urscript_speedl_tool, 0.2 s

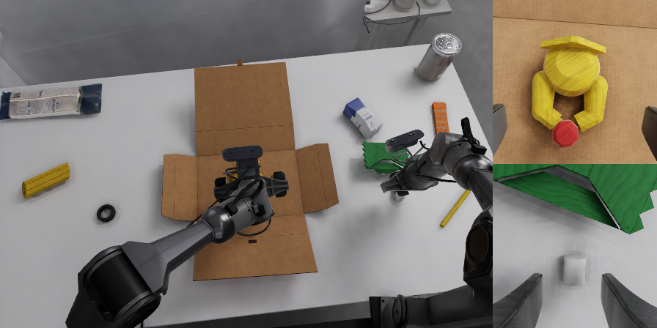R 347 819 329, -3 100 9, 95 0 31, 43. L -13 799 333, -3 85 53, 100 -2 9, 99. Camera 875, -3 90 43, 100 3 0

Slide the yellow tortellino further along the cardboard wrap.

speedl(in_tool([-0.001, -0.001, 0.005, 0.00, -0.10, 0.01]), a=5) # right
rq_move(148) # right
speedl(in_tool([-0.001, -0.006, 0.029, -0.04, 0.00, 0.06]), a=5) # left
rq_move(13) # left
